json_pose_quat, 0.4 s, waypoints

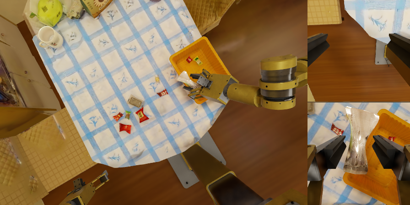R 502 -81 181, 39 16 -91, 50 -86 7, 46. L 353 472 136, 1 -3 -100, -4 -100 3, 91. Camera 475 109 908, 4 -2 -100, -51 -86 0
{"right": {"position": [0.502, -0.081, 0.181], "rotation": [0.024, -0.941, -0.259, -0.215], "gripper": 0.046}, "left": {"position": [0.353, 0.472, 0.136], "rotation": [0.013, 1.000, -0.020, 0.005], "gripper": 0.091}}

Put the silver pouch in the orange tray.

{"right": {"position": [0.512, -0.100, 0.199], "rotation": [0.021, -0.938, -0.271, -0.214], "gripper": 0.000}, "left": {"position": [0.353, 0.472, 0.137], "rotation": [0.012, 1.000, -0.021, 0.005]}}
